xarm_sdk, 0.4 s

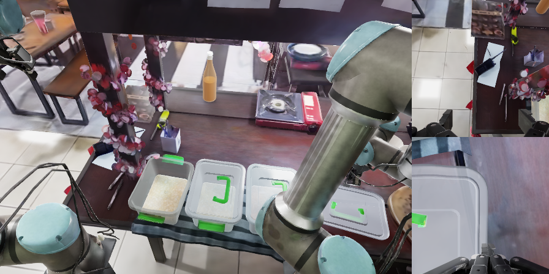R 413 -514 84, 0 0 -100, 98 -19 -1, 2. L 315 522 511, 30 -1 -96, 3 -100 2, 88. Camera -252 -71 899, 72 10 -69, 13 -99 0
right.set_servo_cartesian([412.9, -514.0, 84.1, -179.7, -0.2, 79.3])
right.set_gripper_position(21)
left.set_servo_cartesian([315.3, 521.8, 510.6, 178.7, -17.2, 2.3])
left.set_gripper_position(850)

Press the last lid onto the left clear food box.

right.set_servo_cartesian([408.3, -491.3, 213.4, -184.8, -7.4, 86.3])
right.set_gripper_position(3)
left.set_servo_cartesian([220.2, 432.4, 486.2, 179.6, -0.7, 6.7])
